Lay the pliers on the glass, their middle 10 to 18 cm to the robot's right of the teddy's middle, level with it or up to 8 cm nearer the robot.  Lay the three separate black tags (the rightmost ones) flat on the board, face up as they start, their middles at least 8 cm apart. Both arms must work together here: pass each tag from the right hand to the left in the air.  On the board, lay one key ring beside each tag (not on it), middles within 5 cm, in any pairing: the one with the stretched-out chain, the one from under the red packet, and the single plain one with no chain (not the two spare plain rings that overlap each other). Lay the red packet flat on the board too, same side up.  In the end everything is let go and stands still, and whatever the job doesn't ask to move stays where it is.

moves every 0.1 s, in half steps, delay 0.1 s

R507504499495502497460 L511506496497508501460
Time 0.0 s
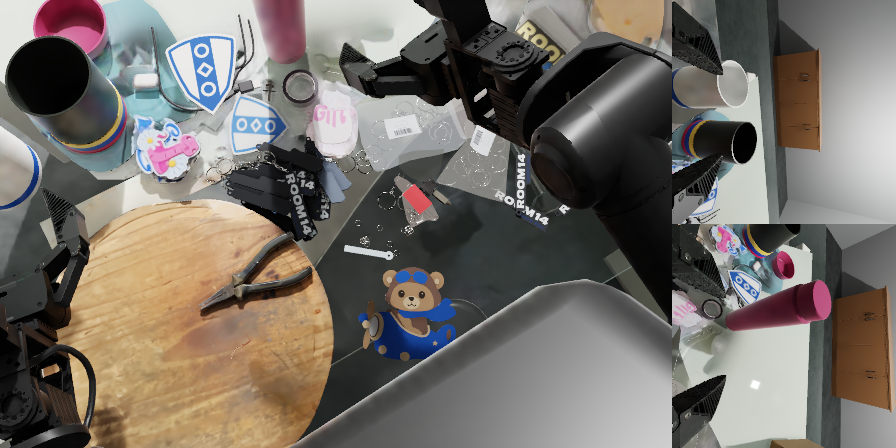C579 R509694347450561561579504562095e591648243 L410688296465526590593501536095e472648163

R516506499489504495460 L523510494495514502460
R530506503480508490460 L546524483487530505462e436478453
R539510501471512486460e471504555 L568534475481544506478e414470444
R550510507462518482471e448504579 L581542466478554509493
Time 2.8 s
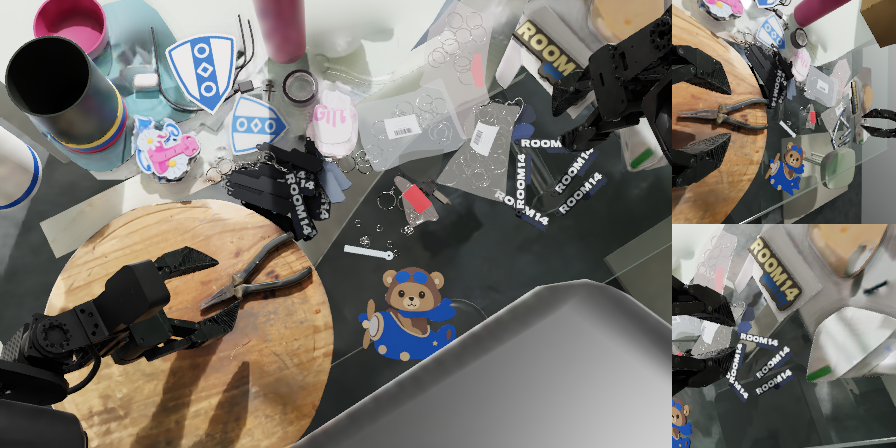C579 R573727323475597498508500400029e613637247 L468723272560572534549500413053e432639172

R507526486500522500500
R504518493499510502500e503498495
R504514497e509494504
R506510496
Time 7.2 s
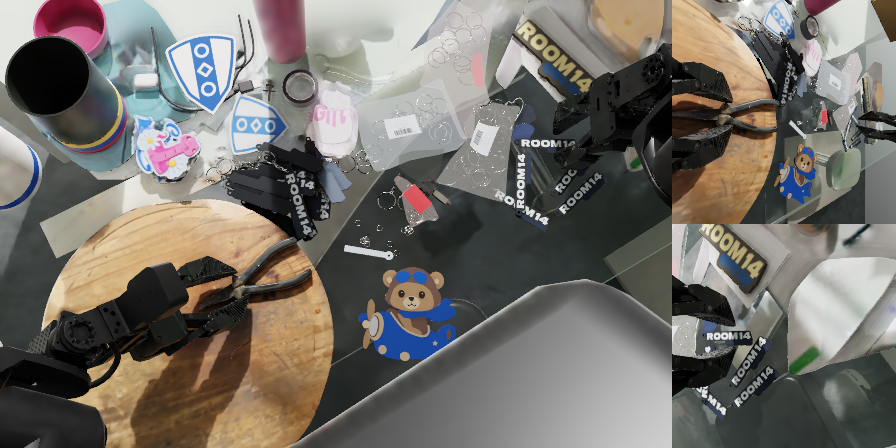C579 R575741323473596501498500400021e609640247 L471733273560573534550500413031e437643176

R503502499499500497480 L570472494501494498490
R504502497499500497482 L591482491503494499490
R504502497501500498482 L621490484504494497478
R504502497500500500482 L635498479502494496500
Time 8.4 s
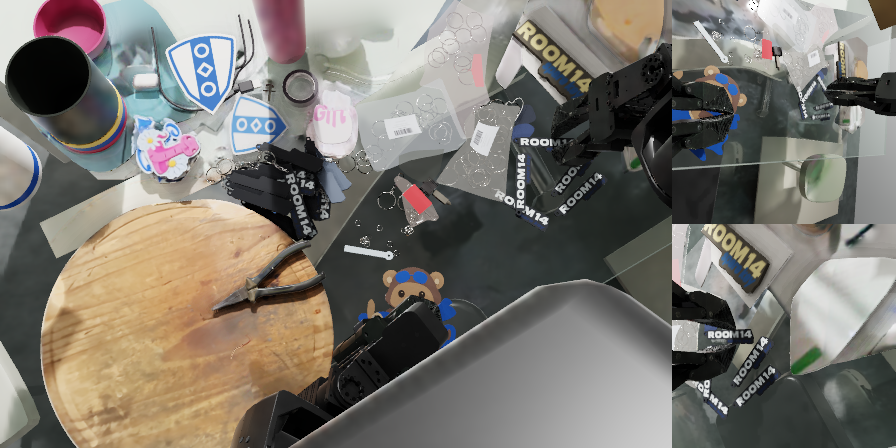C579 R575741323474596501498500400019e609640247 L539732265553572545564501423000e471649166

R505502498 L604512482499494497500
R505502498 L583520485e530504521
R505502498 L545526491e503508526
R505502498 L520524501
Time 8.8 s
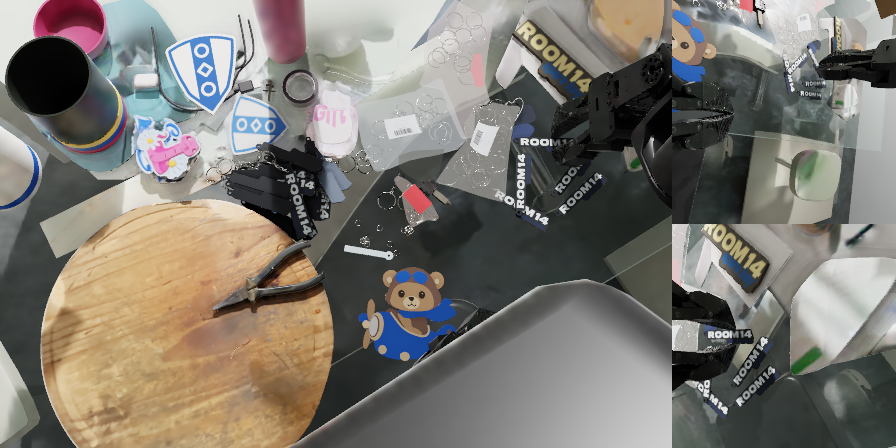C579 R575741323474596501498500400019e609640247 L555737261552572545566500425000e480649168

R505502498 L505516507
R504502497 L503508504
R504502497 L503500504
R505502498 L502496505e487504509
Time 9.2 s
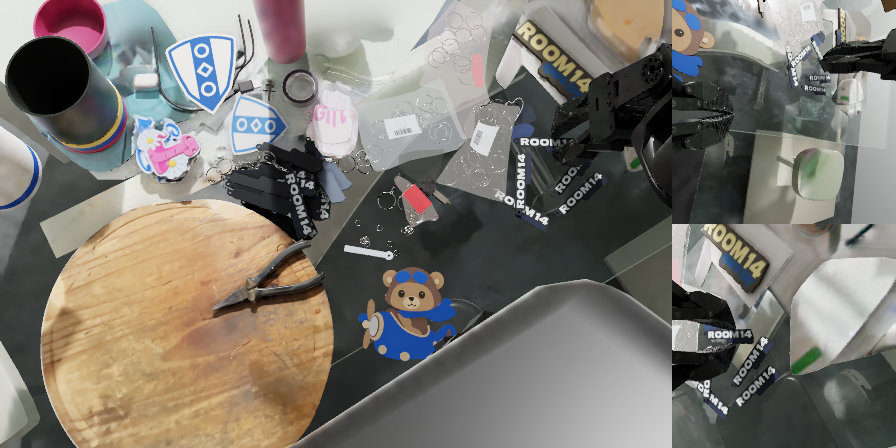C579 R575741323474596501498500400019e609640247 L556740261552573545566500424000e480650170

R505502498 L502494505501498498540e487504509
R505502498 L499496506503500499540
R505502498 L502498501501500498538
R505502498 L499500497498498499520
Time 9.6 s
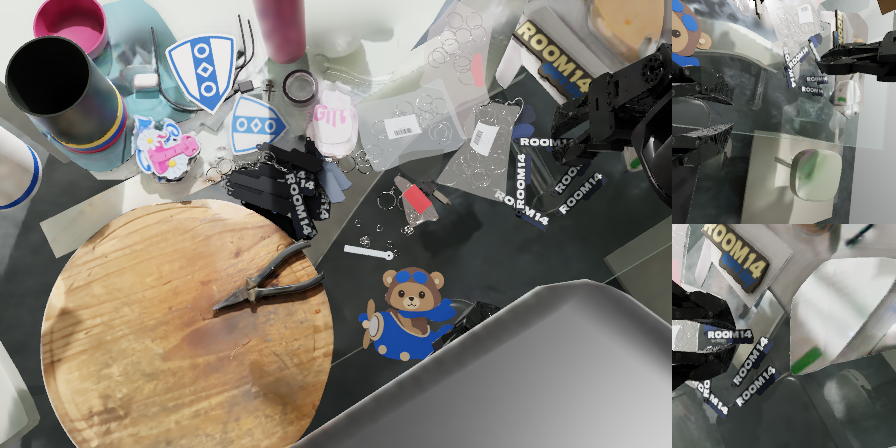C579 R575741323474596501498500400019e609640247 L556739262552572546566500425037e479650171

R505502498 L498500499498498499509
R505502498
R505502498
R505502498
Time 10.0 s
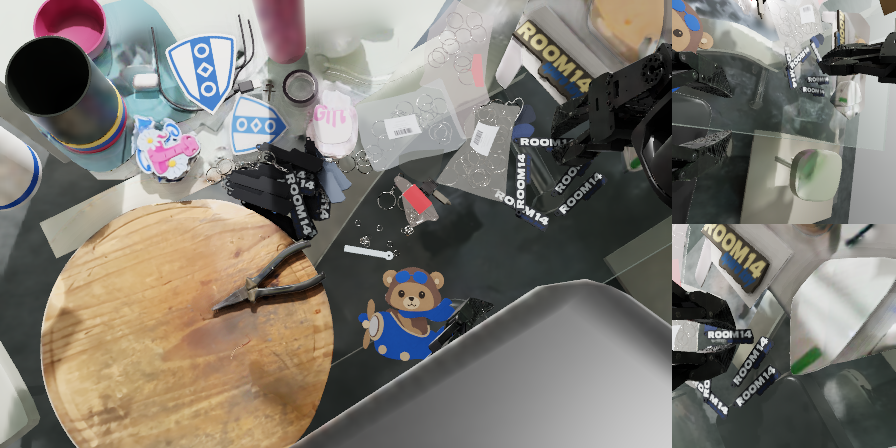C579 R575741323474596501498500400019e609640247 L556739262552572546566500425045e478650171

R505502498
R505502498
R505502498
R505502498
R505502498
R505502498
R505502498
R504502497
R505502498
R505502498
R504502497
R505502498
R505502498
R505502498
R504496497499498497490 L500492500
R501490498499494497490 L500486500
R487480494500484500490 L496474505499500502489
R477470493502476501490 L488466505498500504489
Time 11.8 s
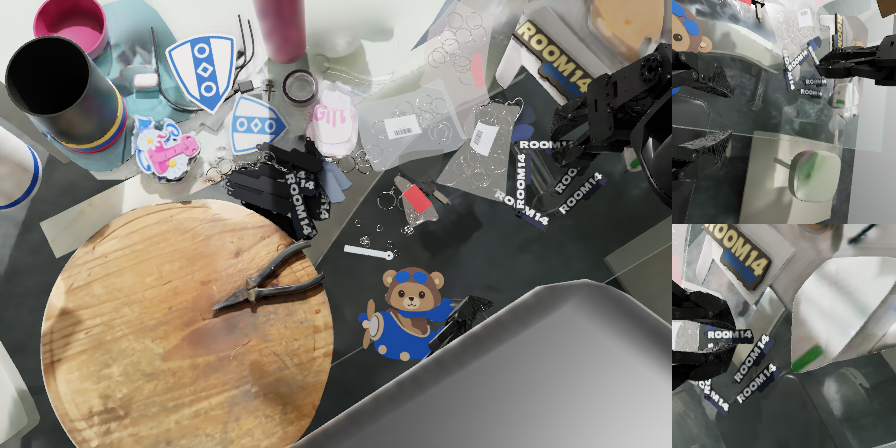C579 R573739322474596499503499400019e610639247 L555737262551573546567500426044e477650171

R458468482501468498490 L473460523499500502492e470504512
R442468472501464498490 L460462532496500503500e462506524
R423472462502462501490 L437468552
R415476456503462499490 L436468558499500502500
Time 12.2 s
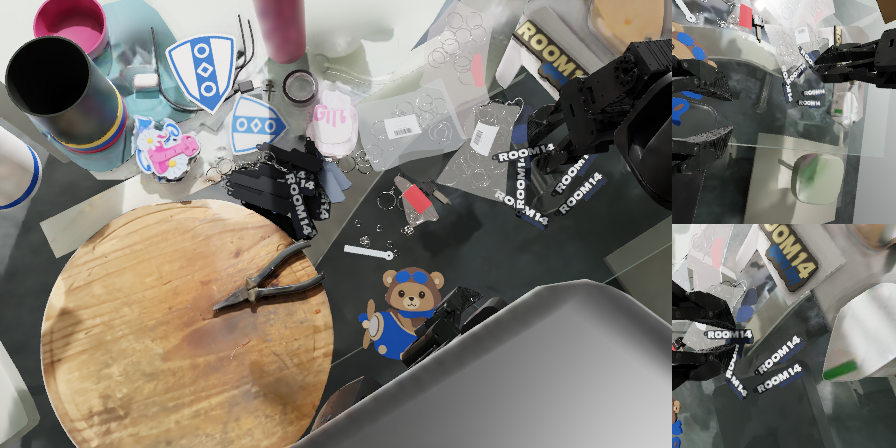C579 R562734316475597493527500404019e611638248 L548729268550574544567499425036e472651174

R406478450500462500490 L423478558497498505500
R403476453502462501490 L425476562
R404476455502462501490 L425478562500496504500
R403476453501464503490 L422478560497496505500e455500547
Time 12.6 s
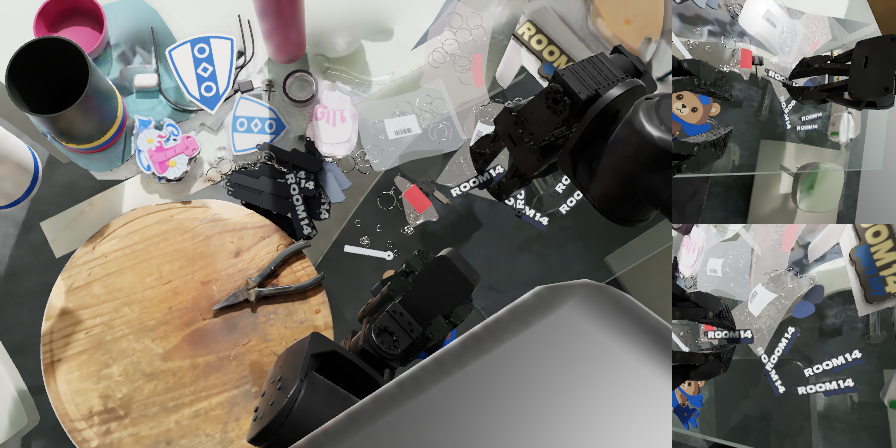C579 R543730305479597486552499414019e609640250 L533725278547577543568500426036e465652180

R414478462501468503490e483504534 L432478558e454498549
R426480469502472501490e485502539 L433482559500500504500
R454484484503480499490 L456498545
R469488491502488501490 L472508540
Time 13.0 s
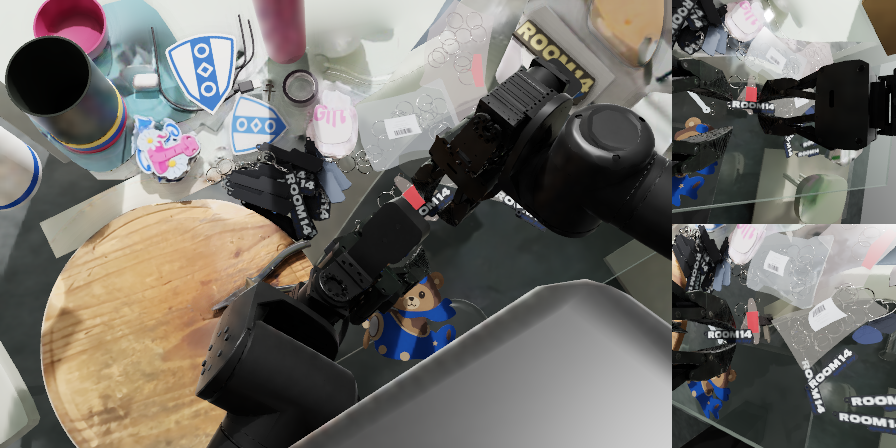C579 R530727297481596482566499425019e606641255 L522723287546578542568500427036e460652188

R487494500 L494516526
R495496502e508490524 L506518521
R499496502e514486527 L510514512
R505496507 L507510508e493498519
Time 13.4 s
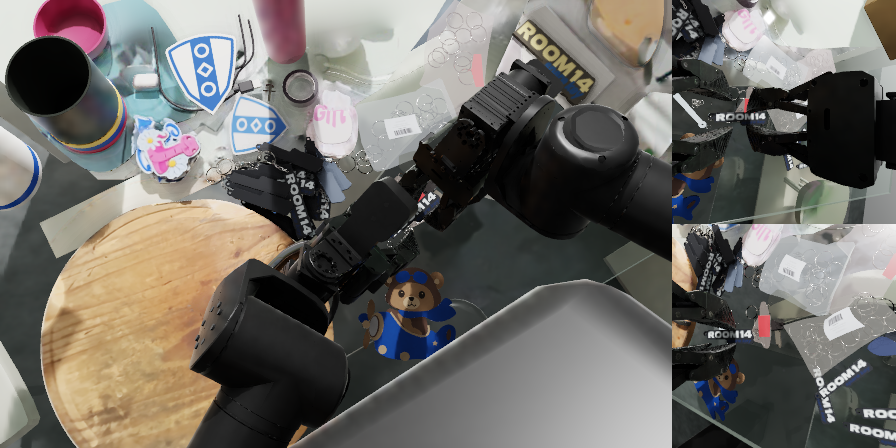C579 R527727296481596481569500427019e605641258 L521726292545579542568500427036e459651192

R502496505 L506504505e490498515
R502496505 L498502504
hold
hold
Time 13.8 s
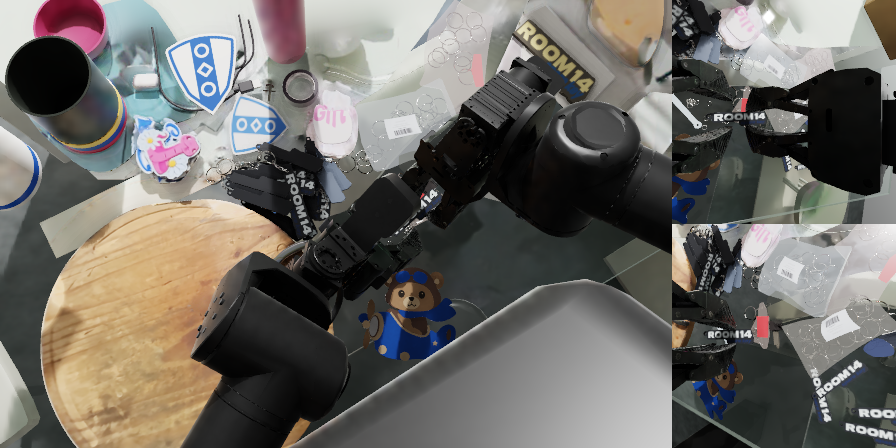C579 R527726297481597482569500428019e606640259 L522726293546578542568499427036e459651194

hold
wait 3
L501500498
L504500495
L504500495499498502464
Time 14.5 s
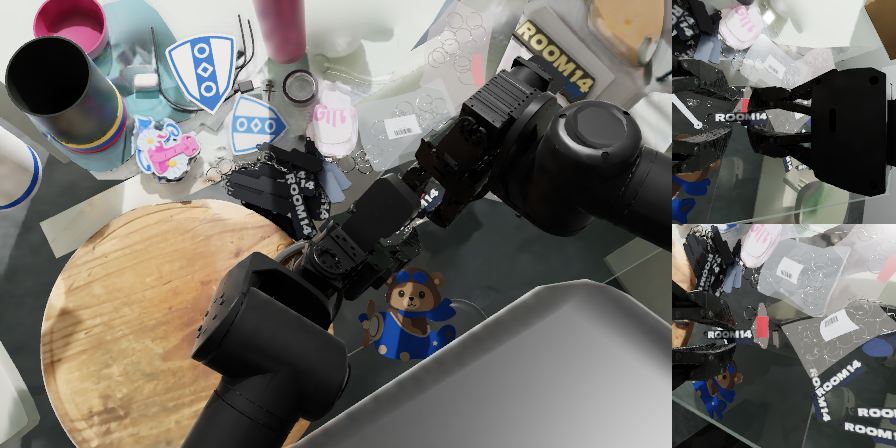C579 R527726297481597482569500428019e606640259 L522727293546578542568500427036e459651194

L504500495499500502464
L505498498500500500474
L502498501501500498488
L502496501501500498488
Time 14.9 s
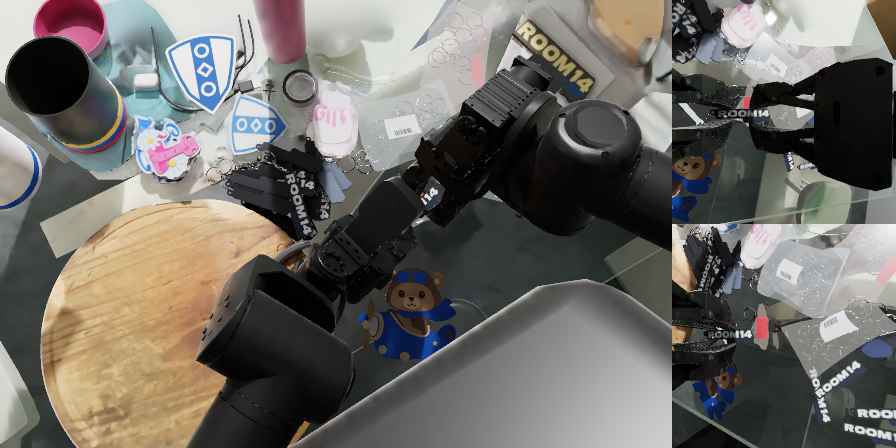C579 R527726297481597482569500427019e606640259 L522727292545579542568500427013e459651194

L501496503500500500488
hold
hold
hold
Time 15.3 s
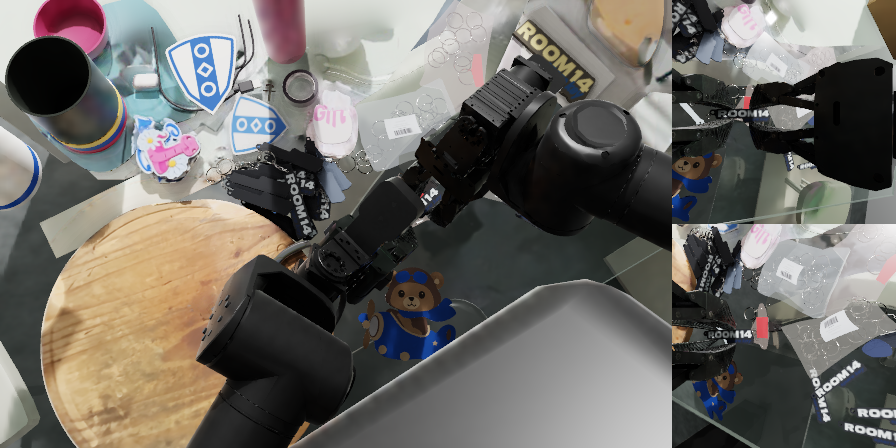C579 R527726297481597482569500428019e606640259 L522727292545579542569500427013e459651194

hold
R498502499500500500514
R500502500500500500511
R500502500500500500509
R500500500 L499504497
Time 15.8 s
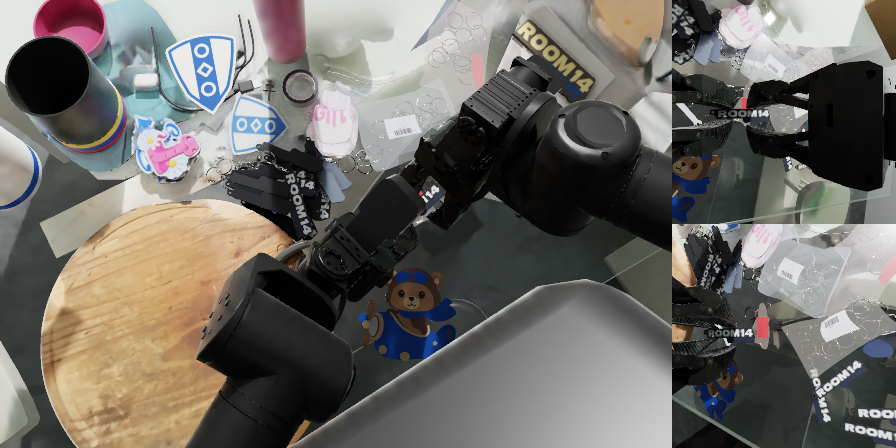C579 R527726297481597482569500428027e606640259 L522726293545579542568500427013e459651194

L500504496
L500504496
L499502497
R505496504 L493502492500496500490
R510494507 L486504487500494500490
R534492512 L468506465500488500490
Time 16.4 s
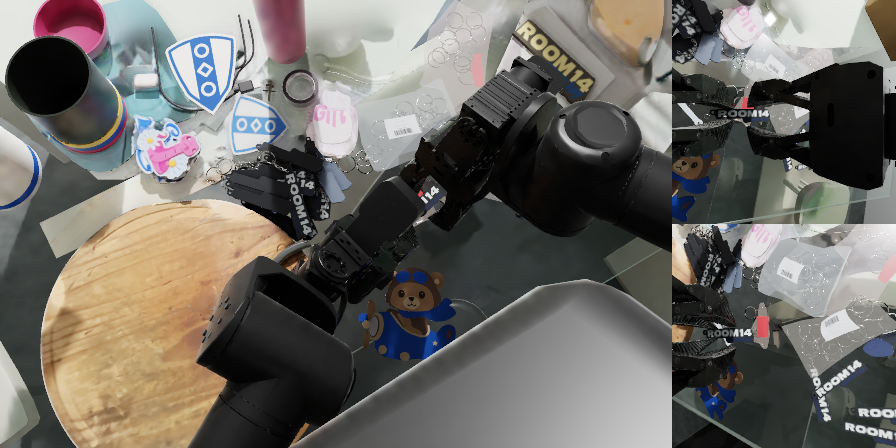C579 R527726297481597482569500428029e607639260 L522726292544579543569500428013e459651191

R557492516e547464518 L452504448500482500490
R592500521e565448516 L435506424498476499490
R616508521 L424506409498474499490
R629512518500502496500 L424506396498474499490
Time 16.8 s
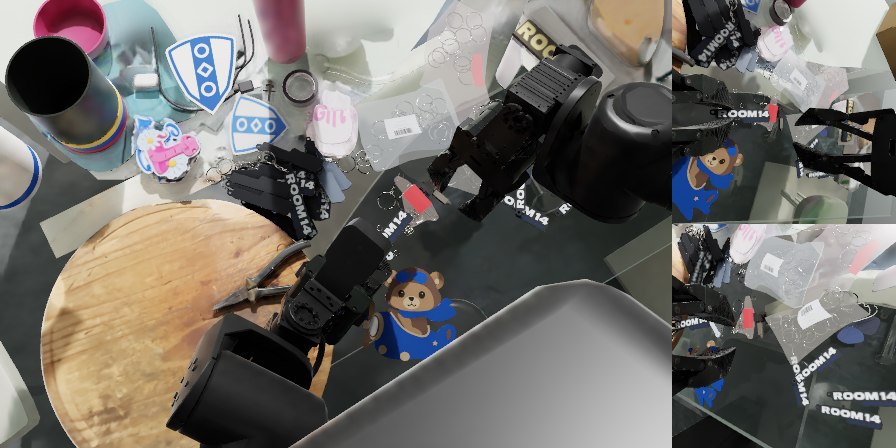C579 R539725300479596482569501428029e616632261 L511727281538578549579501438013e457650176

R636516517 L422506395498472499490
R638518518 L423506393498472499490
R639518517 L421506393496474498490e478438394
R627518513500502496500 L421508393496474498490e478432403
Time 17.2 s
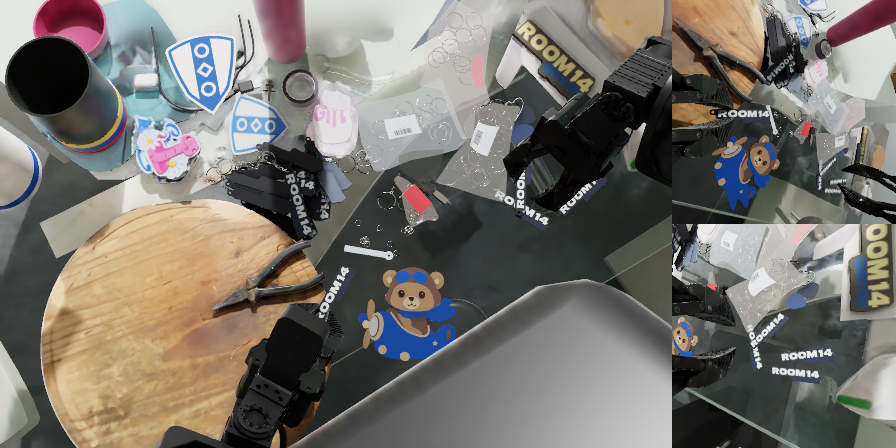C579 R563728303479596482569501427029e627621262 L495727261528578556589500455013e454641153

R616522512 L418506395497474501490
R585526508 L423508393497476501490
R560526509e498504499 L424510396497476501490
R526520506e493512496 L439522415496480500490
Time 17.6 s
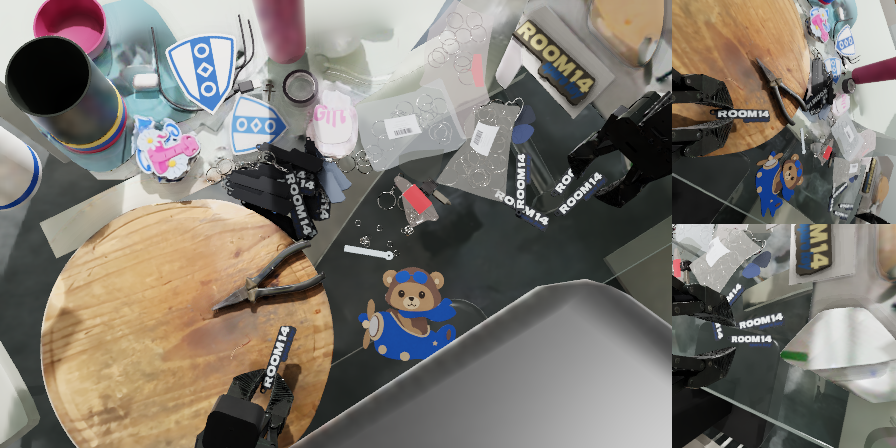C579 R584733305481597482568500427029e632615262 L477727240516578561597500474013e450627135

R506516505 L453530432496486500490
R498508504 L472530462499492502490
L485532480
L496520494
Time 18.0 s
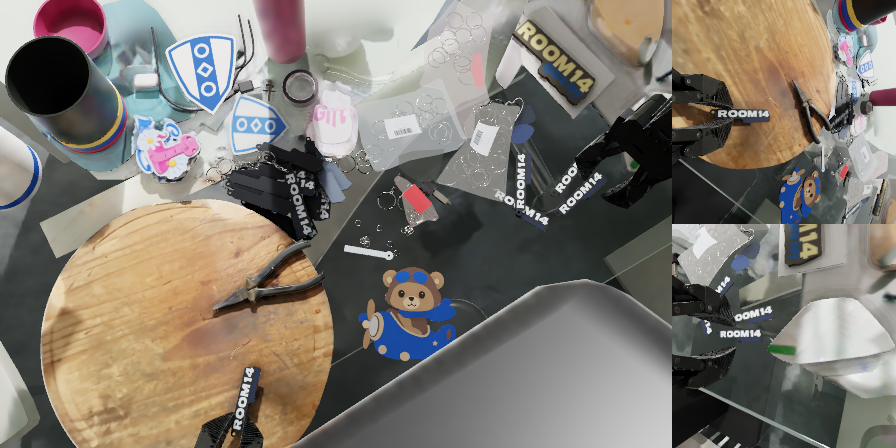C579 R586735306481597482568500426029e631616262 L470734231512579561598501480013e451622131

L500510500
L501504503
hold
hold
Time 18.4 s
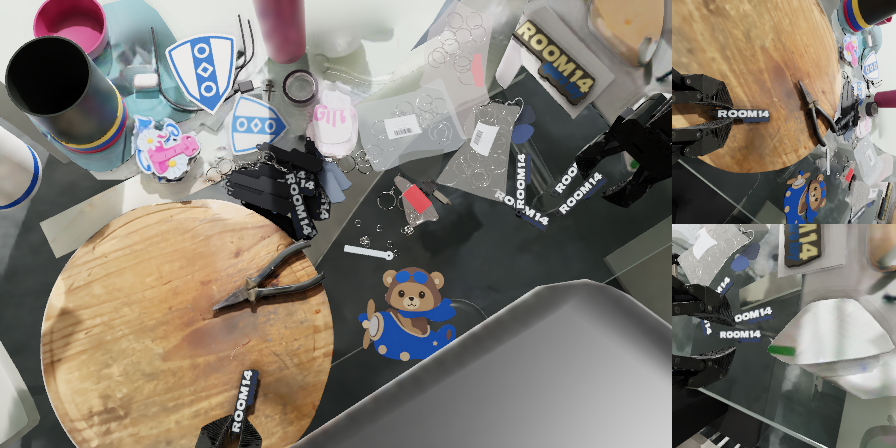C579 R585735306481597482568500427029e630617262 L470735231511579560598501481013e451622131

hold
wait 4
R498510499 L500500500500498500521
R497520501 L500500500500498500521
R496524500 L500500500500500500517
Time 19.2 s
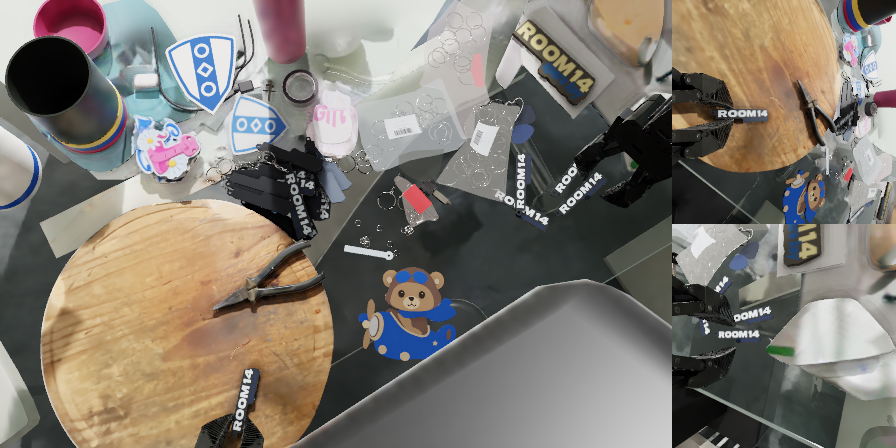C579 R585736306481597482568500427029e630617262 L470735231511579561598500481021e452622131

R496526503 L499500497498500499507
R497518501 L499488497
R497508501 L500476500
L497472501
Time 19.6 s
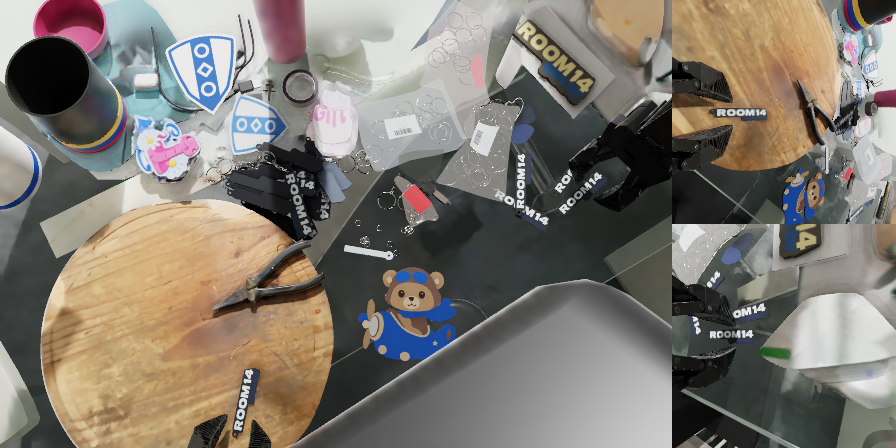C579 R585741306481597482568500427029e628620263 L471733231512579560598500481032e451622131

L498474499
L498484499
L498494499
hold
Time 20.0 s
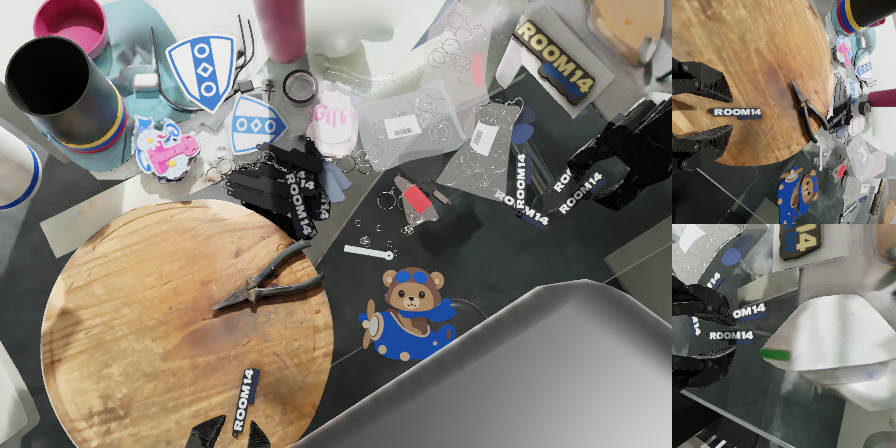C579 R585741306481597483568500427029e627620263 L471729231512579560598500481032e450620129

hold
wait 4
R500502500500500500470
R500500500500500500470
R504502495498500499480
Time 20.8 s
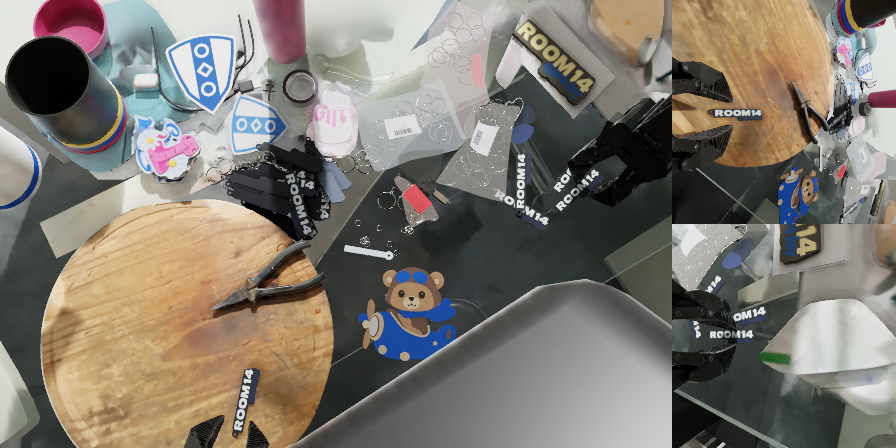C579 R584740307480597483568501427018e627620263 L470729231512579560598500481032e450619129

R505502494498500499482
R505502494498500499482
R505502494499500497482
R505502494
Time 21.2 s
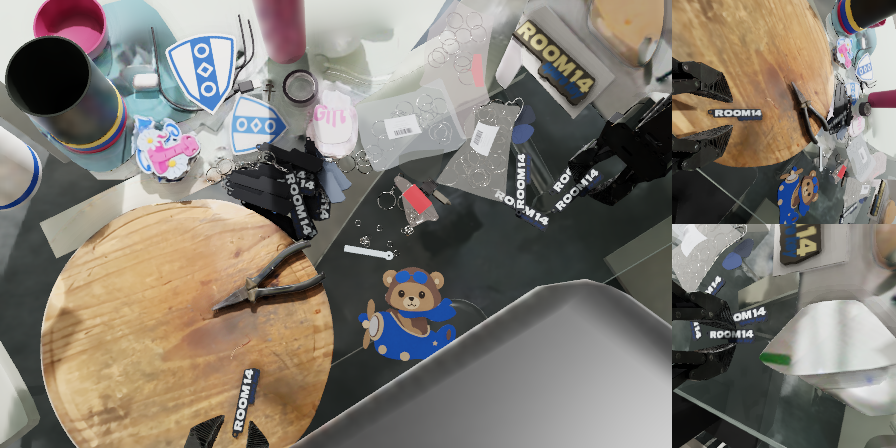C579 R584740307480597483568501427018e627621263 L470729231512579560598500481032e450619129

R505502494
R505502494
R505502494
R505502494
R505502494
R505502494
R505502494
R505502494
R505502494
R505502494
R505502494
R505502494
R504496493 L508498511500502500500
R502490492 L517498520500506500500
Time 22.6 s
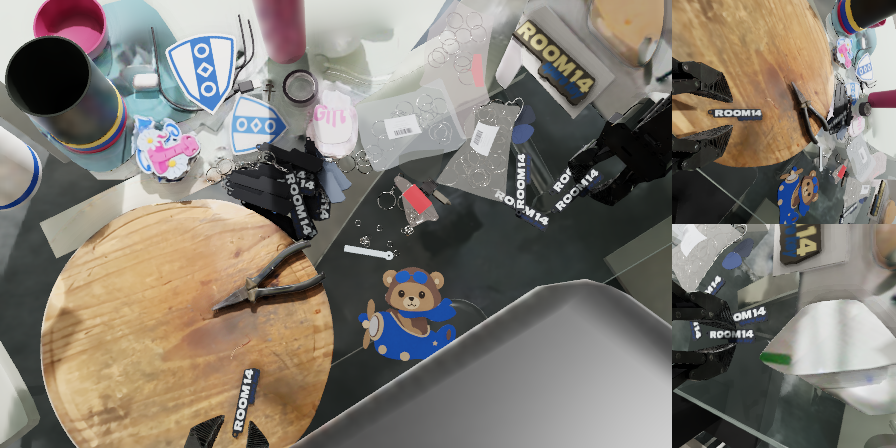C579 R584740306481597483568501427018e628620263 L470729231512580559598500481032e450621130

R486478491 L535492546503514499500
R470468497 L552490563503518499500
R441466493 L565484585503522499500
R423466489 L577480598503526499500
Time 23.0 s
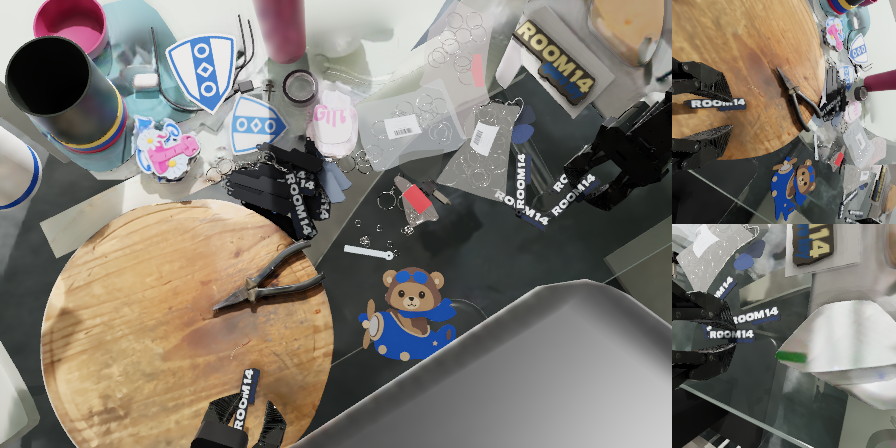C579 R581737304482597482568499426018e628620261 L478729239517580558596500471032e450626135

R395470487 L579476607505528498500
R384476486 L579478607505528498500
R375476488 L578480605503528499500
R376474490 L578480605503528499500
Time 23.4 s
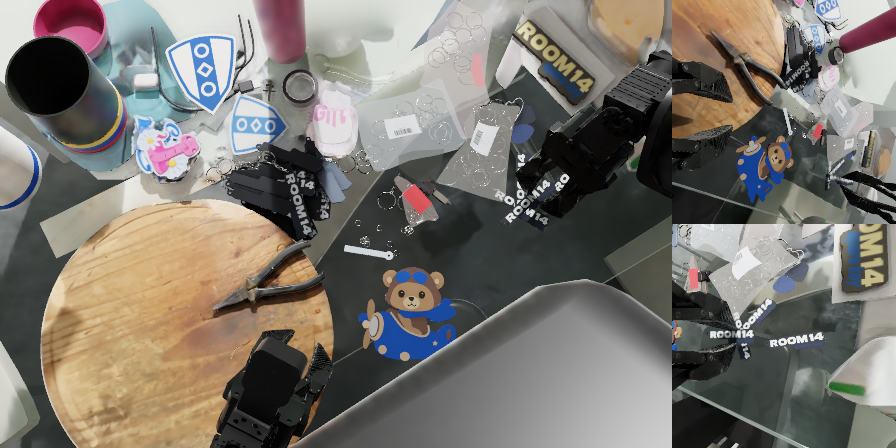C579 R562732301483597482568498426018e624625259 L493726257529580553588499453032e450639151

R374474490502498505490 L577478607504528500500
R374474490502496505483 L574480603504528502500
R389476490 L573484596502526501500
R401478494 L569486591502524501500
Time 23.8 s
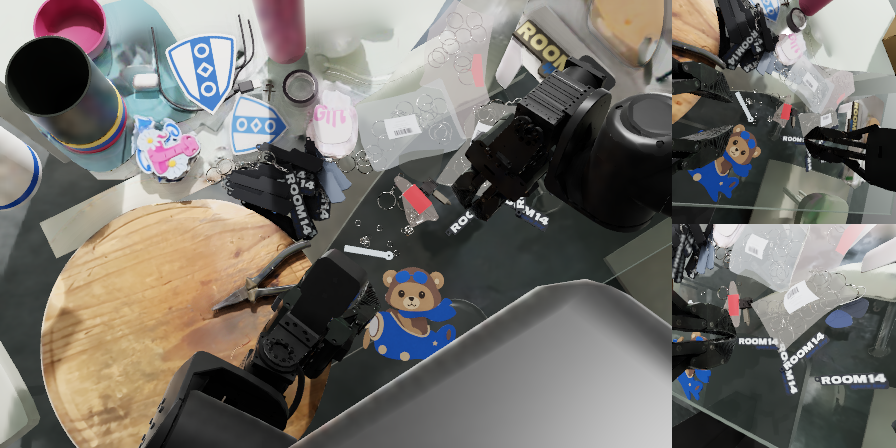C579 R537729297483597482569499427000e614635259 L511723279540579546576499435032e452648173

R500500500500500500500 L500500500500500500500
R500500500 L500500500500500500500
R505502503 L511512496496504500500
R482494500 L518490522
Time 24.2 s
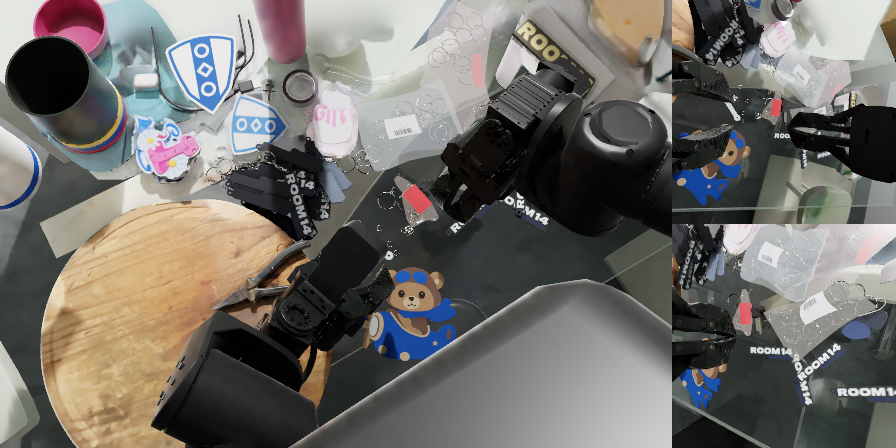C579 R534729296483597482569498427000e611637259 L514722283542579544574498432032e453650181

R496494505
R498496504
R498496504
R498496504
R498496504
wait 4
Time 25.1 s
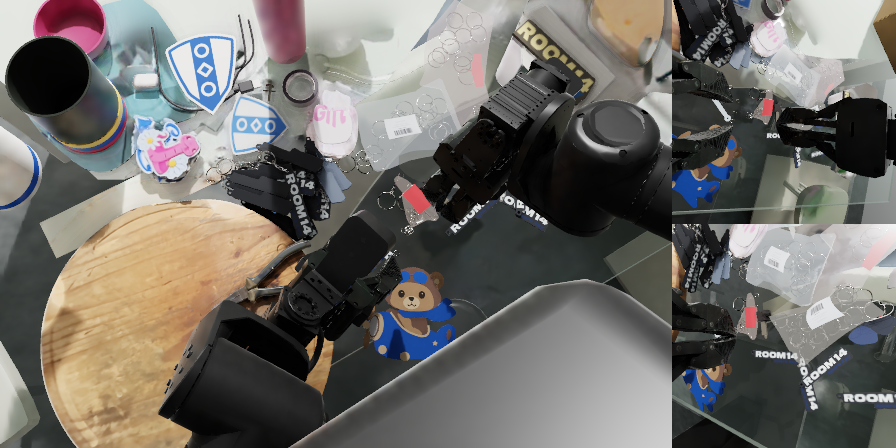C579 R533728297483597482569499427000e610638260 L514723283542579544574499432032e453650183

hold
R508504502500500500529 L487498496500506500520
R517508502500500500529 L472496493501510498519
R538518503500502500523 L436496485504516497514
R554526504500504500509 L412494479504522495506
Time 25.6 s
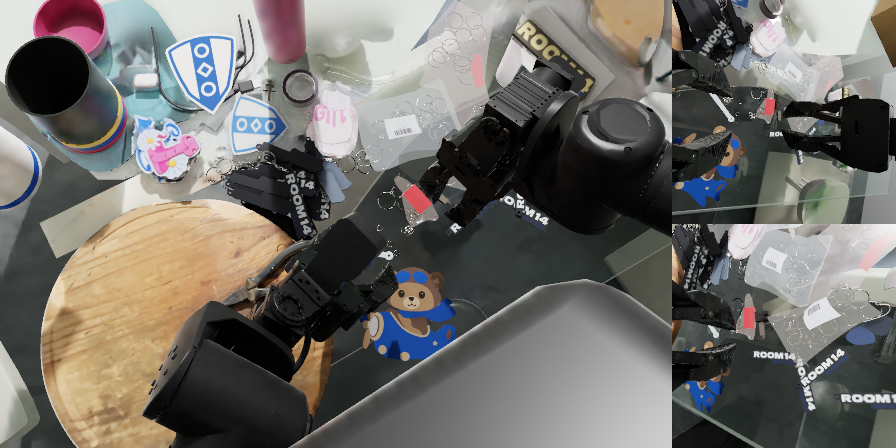C579 R535729298481597483568500427026e612636260 L511721281548577542568498426050e446647181

R563530504e533476505 L381496475505528498500
R561530503e530476506 L371492473506532496500
R550524502499500497500 L371500473505530498500
R536518500 L380504477505526498500
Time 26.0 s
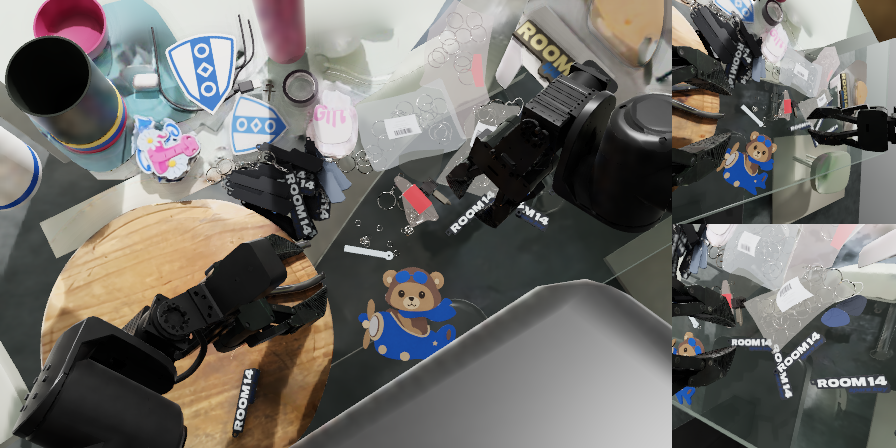C579 R544733299481597483567500426028e616633260 L491720275559574534551499414052e431640178

R518508500 L415512483504518497500
R510504498 L436522491500512500500
R504502497 L470520494498506499500
R504502497 L487516500
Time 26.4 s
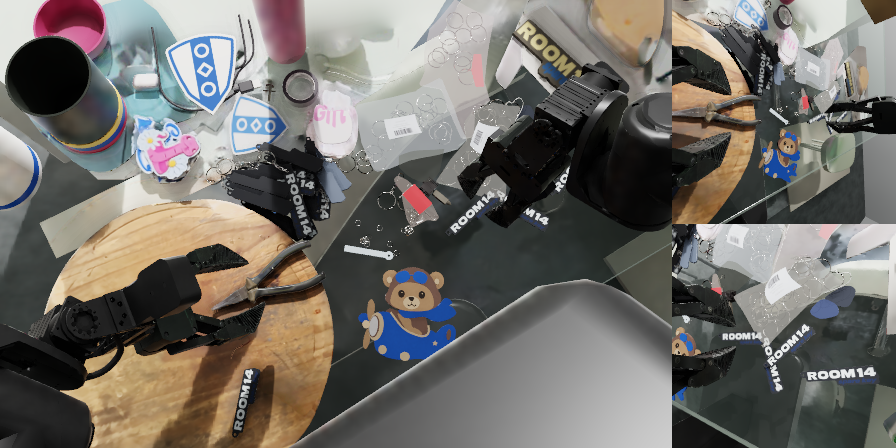C579 R547735299481597483567500426028e617632260 L475723272563572527539500408052e424635179

R504502497 L503508499
R504502497
hold
hold
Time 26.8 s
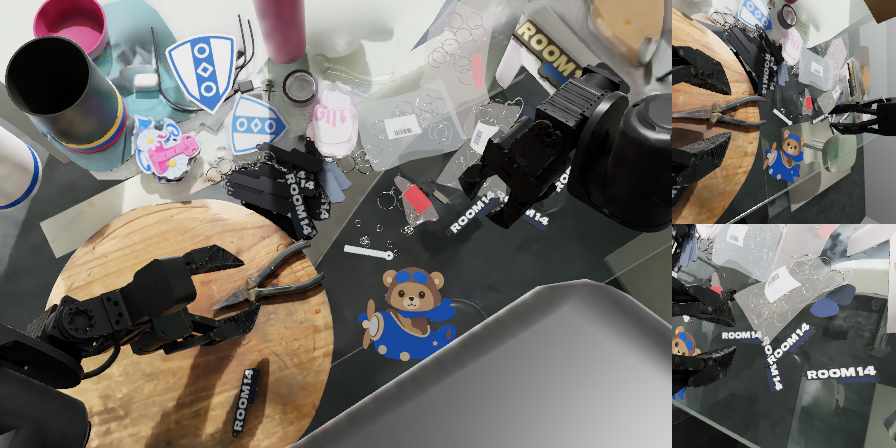C579 R548735299481597483567500426028e617632260 L475724272564572527539499408052e424635180

hold
R500510500 L500510500
R500516500 L499518502502498501500
R498524499 L499532502500496500500
R496528498 L503542499498494499500
R496522498 L504542497
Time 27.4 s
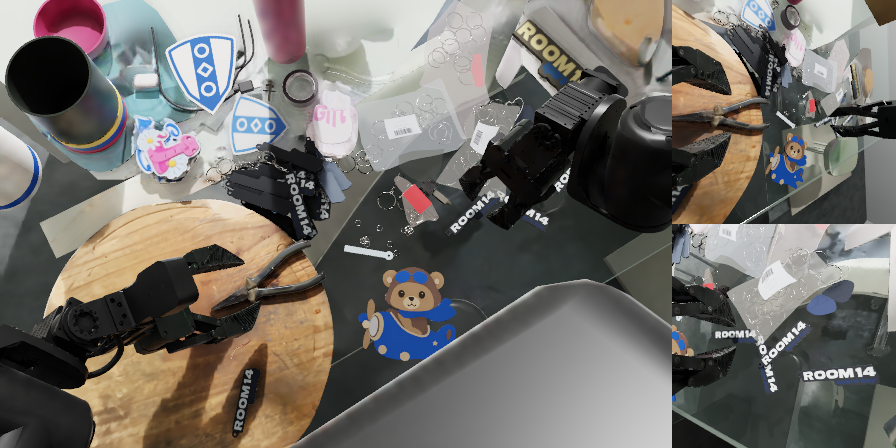C579 R548739299482597483567500426028e616633260 L475730273563572529542500409052e426637181

R496512498 L502536496
R496506500 L499526497
R496506498 L498516499
R495506497 L499506502
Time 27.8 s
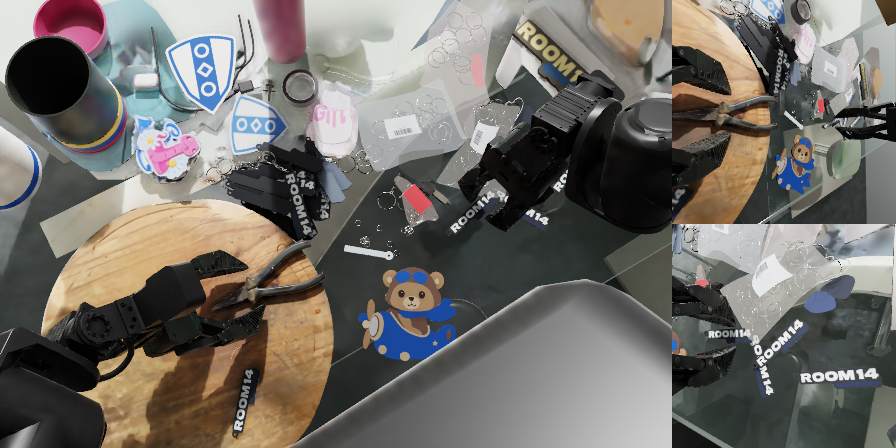C579 R548741299482597483567500426028e615634260 L475735272563572529542500409052e428639183

R495504497
R497504496
R497504496
R498502495
R500502496
R498502495
R497502496
R499502497
R500502496
R500502496
R500502496
R499502497
R499502497
R500502496
L500500500500500500460
